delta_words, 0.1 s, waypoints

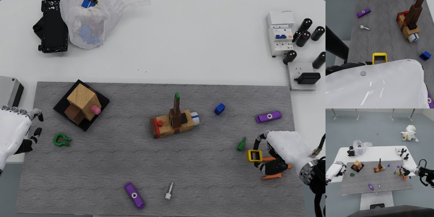R 229 799 183, -70 71 1, 3 2 100, 27, tips -56 113 185, -63 165 204, -63 120 151, -83 124 141, -103 129 132. L -302 779 258, 50 77 39, 20 -54 82, 16, tips 37 118 187, 39 172 198, 43 127 147, 64 131 139, 85 135 132. Camera 977, 0 93 36, 100 0 0

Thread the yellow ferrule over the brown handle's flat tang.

R left 60 up 50 away 40 tipaway 1 ccw 7 tipleft 1 close 27i500500500m500500500 L left 1 away 1 tipaway 0 open 5t500501500i500500500m500500500
